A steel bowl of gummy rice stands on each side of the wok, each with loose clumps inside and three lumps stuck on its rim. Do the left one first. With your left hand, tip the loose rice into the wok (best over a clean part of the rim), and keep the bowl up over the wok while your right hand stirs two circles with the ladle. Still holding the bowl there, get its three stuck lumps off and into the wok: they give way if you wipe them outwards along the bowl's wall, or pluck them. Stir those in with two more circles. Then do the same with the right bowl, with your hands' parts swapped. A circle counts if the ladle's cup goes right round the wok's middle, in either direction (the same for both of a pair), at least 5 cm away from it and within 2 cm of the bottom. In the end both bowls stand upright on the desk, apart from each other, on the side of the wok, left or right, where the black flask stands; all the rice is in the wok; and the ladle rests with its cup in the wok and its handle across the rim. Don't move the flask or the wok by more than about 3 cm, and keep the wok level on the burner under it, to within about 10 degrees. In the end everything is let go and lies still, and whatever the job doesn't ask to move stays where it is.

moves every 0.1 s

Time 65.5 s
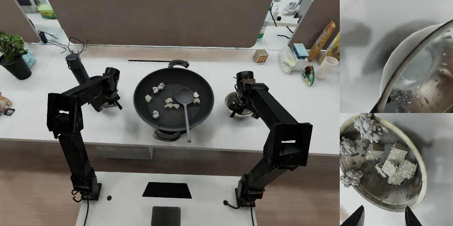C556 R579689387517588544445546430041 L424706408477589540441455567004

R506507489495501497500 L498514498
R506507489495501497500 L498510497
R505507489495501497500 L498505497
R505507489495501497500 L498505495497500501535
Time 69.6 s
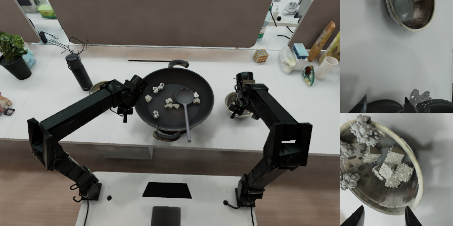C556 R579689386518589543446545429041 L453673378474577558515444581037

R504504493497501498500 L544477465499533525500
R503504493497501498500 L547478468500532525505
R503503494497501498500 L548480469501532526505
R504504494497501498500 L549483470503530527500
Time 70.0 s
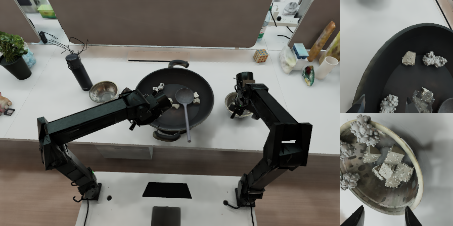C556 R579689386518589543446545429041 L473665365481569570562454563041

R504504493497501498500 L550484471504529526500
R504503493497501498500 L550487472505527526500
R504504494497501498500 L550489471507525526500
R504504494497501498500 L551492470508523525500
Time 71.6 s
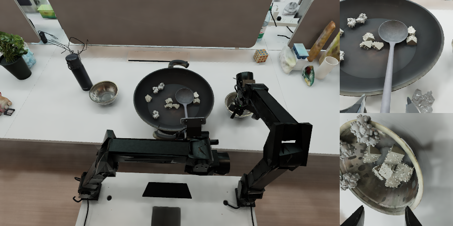C556 R579689386518589543446545429041 L516662339498546589600500502041

R504503493497501498500 L498497502502500502500
R504504494497501498500 L498497501502500503500
R504504493497501498500 L498497501502500502500
R504504493497501498500 L497497501
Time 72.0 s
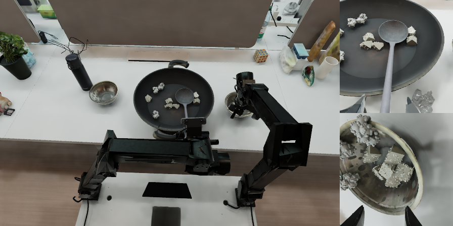C556 R579689386518589543446545429041 L517661339498546589600500502041

R504504493497501498500 L497497501
R504504494497501498500 L497497501502501502500
R504503494497501498500 L497497501
R503503494497500498500 L498495501
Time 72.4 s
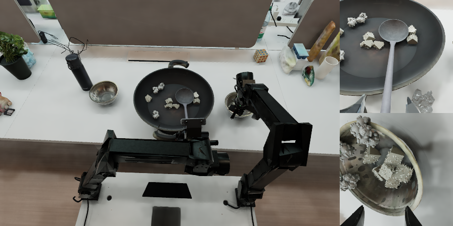C556 R580690386518589542446545429041 L516662339498546589600501502041

R503503494497500498500 L498494502
R503503495497500498500 L498495502
R503503495497500498500 L498495501
R503502495 L497494501
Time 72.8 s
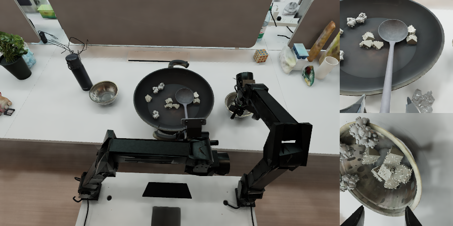C556 R580690385518589542446545429041 L517662339498546589600501502041

R503502495 L497494502
R503502496 L497494501
R503502496 L497495501
R503502496 L497494502
R498511492 L497494501
R494520487 L497495501
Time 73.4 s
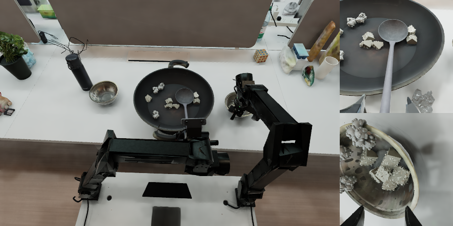C556 R579692384519589541446544428041 L517662339498546589600501502041

R492525487 L497504506508501503500
R494524491 L497513511514502503500
R499522498 L498517512516502503494
R503521503 L500514511514502501494
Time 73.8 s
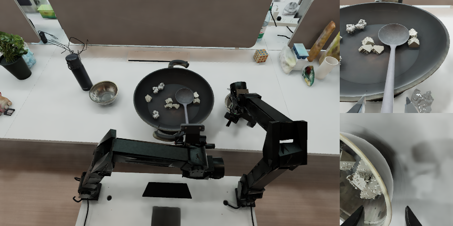C556 R576700382518589541447544428041 L515669342499535594600504500039

R505520505 L500511507509501500500
R506519505 L500511504505500499500
R505512501499500499460 L499505502503500500464
R503506498499499499460 L499499501503500501464
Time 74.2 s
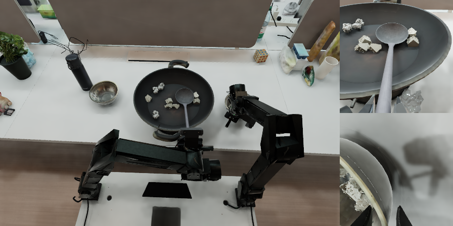C556 R578706385519589541446545429016 L516674343500529596600502499018

R501504497498499499474 L499496501503500502479
R501503497498500499494 L498496501502500502485
R501503496498500499495 L498496501502500502485
R501503496498499499495 L498496501502500502485
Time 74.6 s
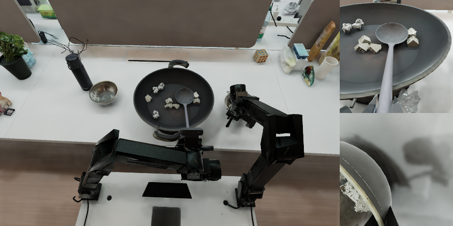C556 R578706385519589542446545429005 L516674343500529596600502499015

R501503496498500499495 L498496501
R501495496 L498493501
R501487496 L499490501
R501481496 L499487501
R502477498 L499486501503500501490
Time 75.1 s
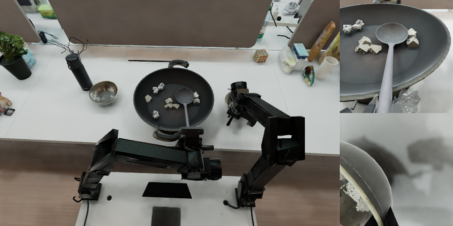C556 R578701384518590540446544428005 L516673343500530595600504499015

R502479498 L498489501503500501490
R502482497 L499491501503500500490
R501490497 L499491501503500500490
R501496498 L499491501503500500490
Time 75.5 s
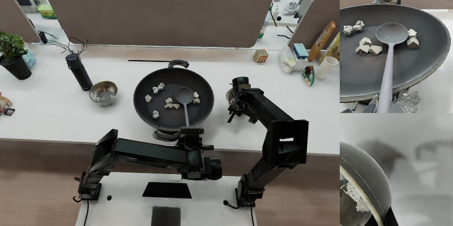C556 R578696384518590540446543428005 L516673343500530595600504499015

R502498498 L499491501503500500490
R502498499 L499491501503500500490
R502498499 L499491501503500500490
R502498499 L499492501503500500490
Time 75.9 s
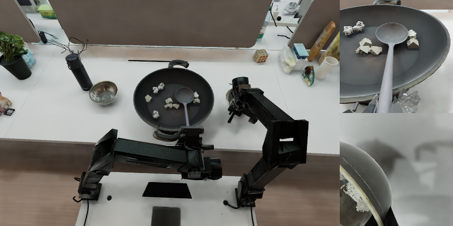C556 R577696384518590540446543428005 L516672343500530595600504499015

R502498499 L499494501503500500490
R502498499 L499495501
R502498499 L499496501
R502498500 L500496501
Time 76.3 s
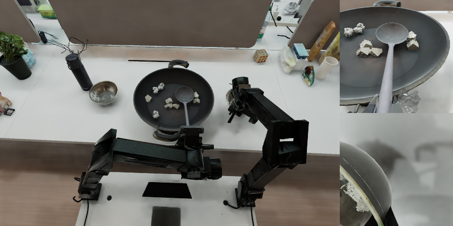C556 R578696384519590540446543428005 L516671343500529596600504499015

R502499500 L500497501
L500497501
L500497501
L500497501
L500497501
L500497501
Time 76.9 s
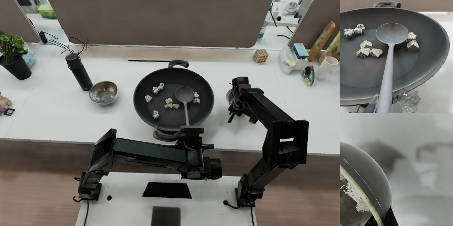C556 R578695384519590540446544428005 L516671344500529596600504499015

L500498500
hold
hold
hold
R499490505503495498495 L498488500
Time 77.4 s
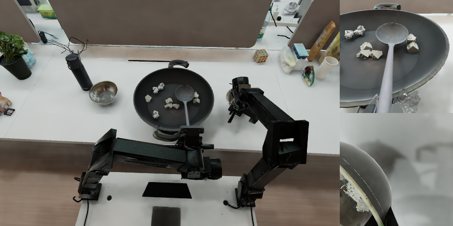C556 R578695384519590540447544428005 L516670344500528596600504499015

R498479511506490496496 L496477501500501501490
R495463519510481492495 L484473503497505501490
R492453524512475489496 L474474505494508502490
R483447525513468484495 L468480507491512502490
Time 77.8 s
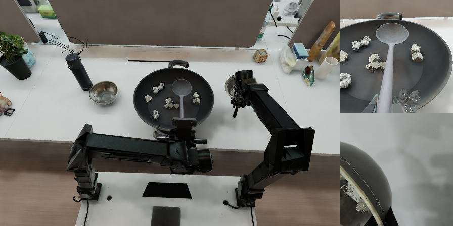C556 R577681390518582554470557424005 L507659345506530595600505492015

R476446524513464481495 L465488507489514503490
R468450521511461478495 L463489507487517504490
R464454519510460476495 L460486507486519504490
R457463516508460475495 L457485507486521504490
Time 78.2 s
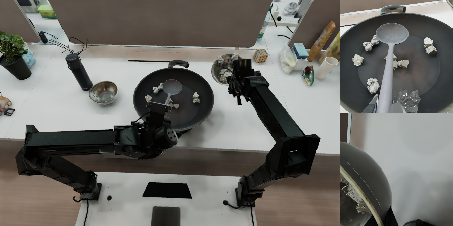C556 R566663398509570570524567430005 L488652350520544587596507475015

R454468514507460475495 L456485507486522503490
R449475512506461474495 L462487505486521503490
R446482510505461473495 L467489502487521504490
R444488506504462474495 L473490500488521503490
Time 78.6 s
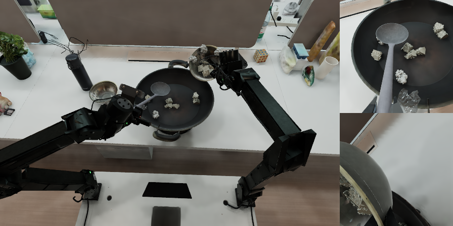C556 R547653402496565576573553458005 L468646354531559575590507457015

R444492504504464475495 L477488500489520501490
R457494500509473477495 L482487500491519499490
R469494498514480480495 L484488499491519498490
R485491499520489482495 L486487499492518498490
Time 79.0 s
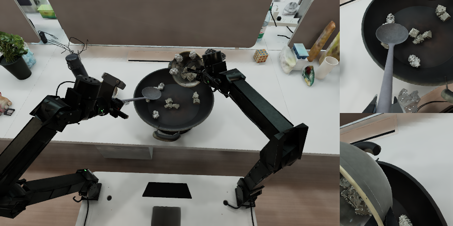C556 R532653401490561579595529490005 L454642357537569562583505445015

R491485499526494484495 L488486500493518497490
R494483498527496486495 L492488500494517497490
R493482497526497488495 L496488499495516496490
R493482497523497490495 L505491498498513495490
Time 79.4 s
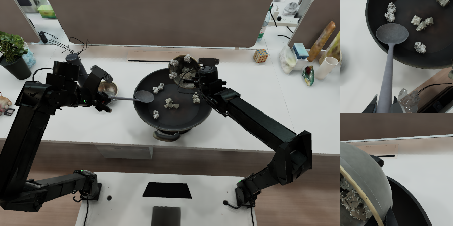C556 R531652399496541591599511500005 L446639358540575552578502437015

R493483496521497492495 L512493498500510493490
R493485494519498493495 L514493499501508492490
R493486492519498493495 L514492500501507492490
R493486491519498492495 L514492500501506493490
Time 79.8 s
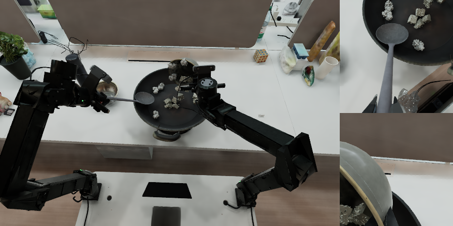C556 R530649396498518598600495503005 L445639358542576550575501434015

R493486491519498492495 L515493500501506493490
R492487490519498493495 L514493501501506493490
R493487489519498493496 L513493501501505493490
R493489490517498493495 L513493501501505493490
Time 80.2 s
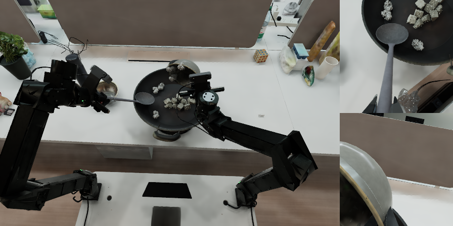C556 R528647392499498600598482500005 L446639357542576550575501434015

R493490490516498493496 L513493501502505493490
R494492493511498496495 L513493501502505493490
R495493497506498499495 L513492502502505493490
R496495499503498501495 L513493502501505493490
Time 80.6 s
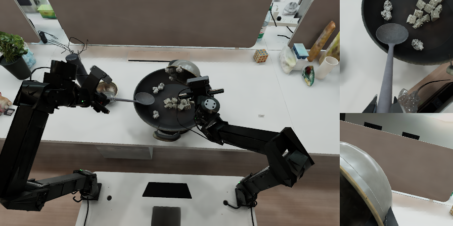C556 R528645390499488599597476498005 L446639357542576550575502434015

R495498499501497501495 L513493502501505493490
R495498499501497501495 L513493502501505493490
R495498499501497501495 L513492502502505493490
R495498499502497501495 L513492502502505493490
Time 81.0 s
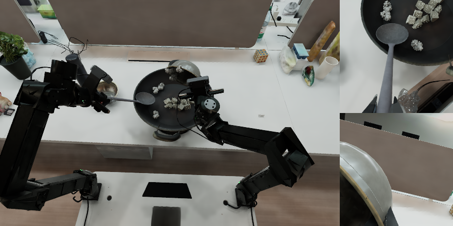C556 R528646390499488599597476498005 L446639358543575550575501434015

R495498499502497501495 L512493501502505494490
R495497499502497501495 L511494501501505494490
R495498499501497501495 L511494500501505494490
R495498499501497501495 L512494500501505494490
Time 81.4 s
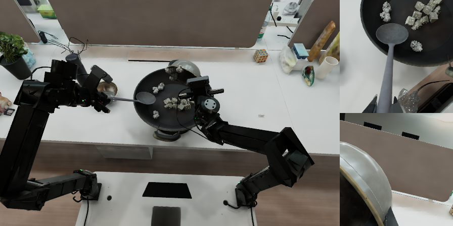C556 R528646390500488599597476498005 L446639358543575550575501433015

R495499499501497501495 L511494500501505494490
R495498499502497501495 L511494500501504494490
R495497499502497501495 L511494500501505494490
R495497499502497501495 L510494501501504494490
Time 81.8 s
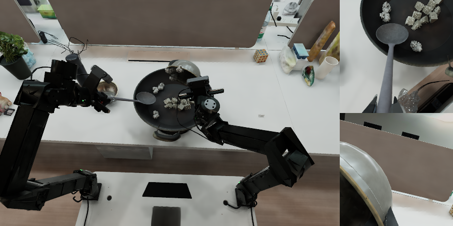C556 R528646390500488599597476498005 L446639358544575550575501433015

R495498499501497501495 L511494500501504494490
R495498499501497501495 L511494500501505494490
R495498499501497501495 L510494501501505494490
R495497499502497501495 L511494500501504494490
R495497499502497501495 L511494500501504495490
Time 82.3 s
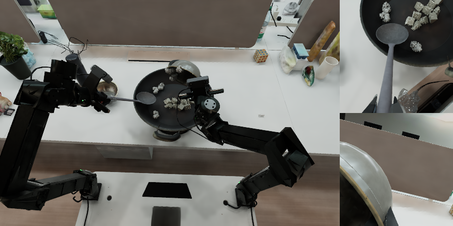C556 R528646390499488599597476498005 L447639358544575549574500433015

R495497499502497501495 L510494500501504495490
R495498499501497501495 L509494501501504495490
R495498499501497501495 L509494501501504495490
R495499500501497501495 L510495500501504495490
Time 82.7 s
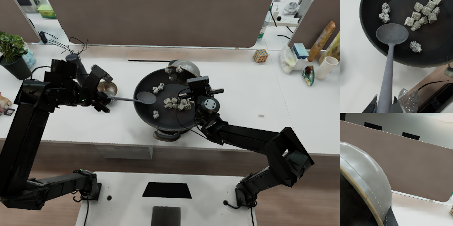C556 R528645390499488599597476498005 L447639358544575549574501433015

R496499500501497501495 L510495500501504495490
R496498499501497501495 L509495500501504495490
R496498500 L509495500501504495490
R496499500 L509495500501504495490
R499497504496498496495 L515500498501505494490
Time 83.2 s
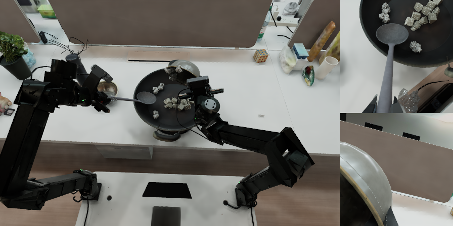C556 R527645390498489599597475499005 L447639358544575549574501433015

R502494508491498491495 L520506496501506493490
R504493511486498488495 L523510495500506493490
R505495513483498485495 L523510496501506493490
R505499513482498484495 L523509497501506493490
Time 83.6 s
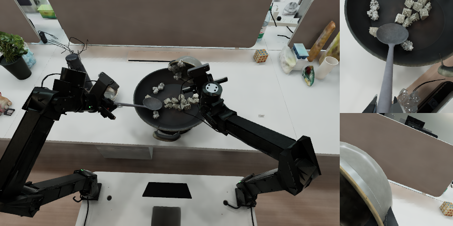C556 R531641395499506600592462503005 L452645355548574547571499430015

R504500513481497483495 L523508497501506493490
R505499512481498484495 L520502494500507494490
R505500512481498484495 L517496490500508495490
R505503511483498485495 L521496485500511495490
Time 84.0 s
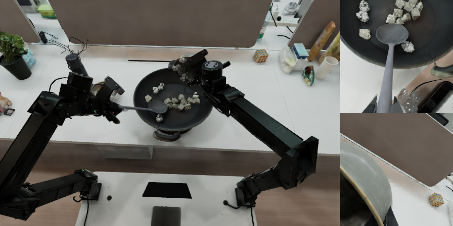C556 R534638400502529596584447514005 L456647353551573545567499426015

R504504509486498487495 L526498482500513495490
R501504505492498493495 L530503485501514493490
R498504501496498498495 L531506490503513491490
R497502501 L534509497503512488490
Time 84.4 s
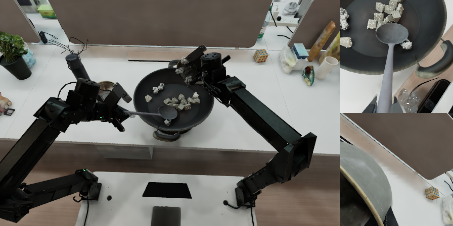C556 R536639401505538592579441520005 L464651349558570541558499418015

R497500502 L537509502504511486490
R497500502 L537509508505509486490
R497500502 L535508513506507486490
R496500502 L532508519505504486490
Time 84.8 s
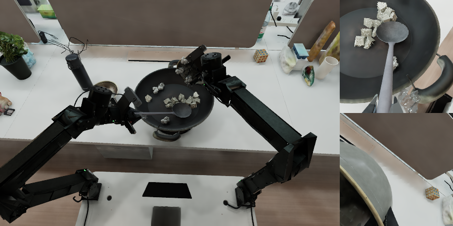C556 R536639401505538592579442520005 L474657353568561542553498415016

R496500502 L529507523505503486490
R497500501 L522505526505501488490
R497500501 L517502527504500489490
R496500501 L509499527504498491490
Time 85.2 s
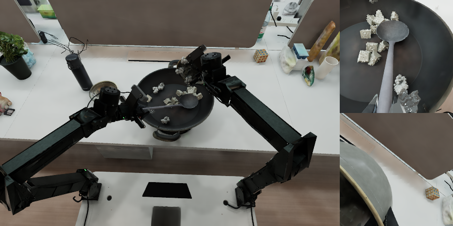C556 R536639401505538592579441520005 L480663364571553547557497418015

R497500501 L504497525503497492490
R497500501 L497494521502496494490
R496500502 L491494519502495495490
R497500502 L485491514501495497490
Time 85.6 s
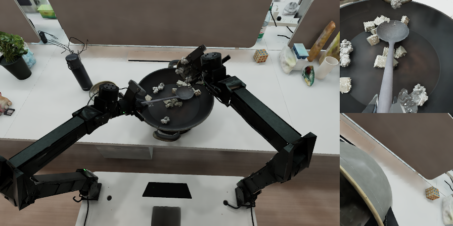C556 R536639401505538592579441520005 L476663372568550554564496423015

R497500501 L480489510499495499490
R497500501 L478486501497496500490
R497500502 L477484494497497501490
R497500501 L478483486495498502490
